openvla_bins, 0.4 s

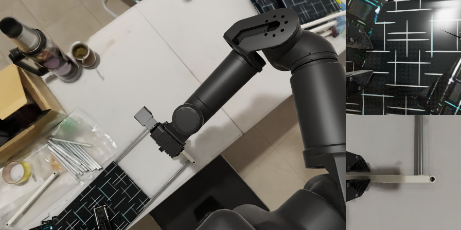R -4 97 814, 2 16 99, 70 -71 10, 13. L -402 496 773, -1 16 99, 72 69 -11, 40. Camera 872, 0 -17 -99

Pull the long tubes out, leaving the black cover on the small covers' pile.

128 129 132 127 127 128 0 136 118 115 130 129 128 93
